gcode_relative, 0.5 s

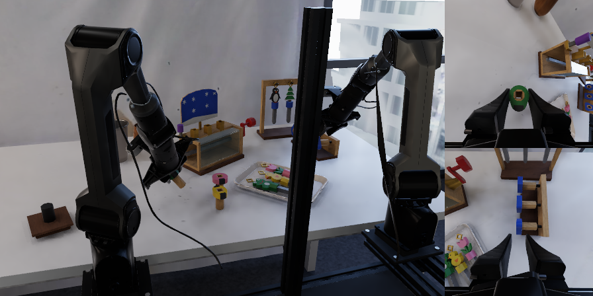R 433 -332 109, 49 16 -85, 15 -98 -10, 26. L 311 166 75, 60 -16 -78, 44 -75 50, 35. Camera -578 232 528, 90 -20 -40, -22 -98 0

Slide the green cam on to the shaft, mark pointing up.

T1 G91 G1 X0.0 Y0.0 Z0.0 A0.0 B0.0 C0.0 S26.8
T2 G91 G1 X35.6 Y9.1 Z-4.3 A-19.1 B17.6 C20.8 S0.0
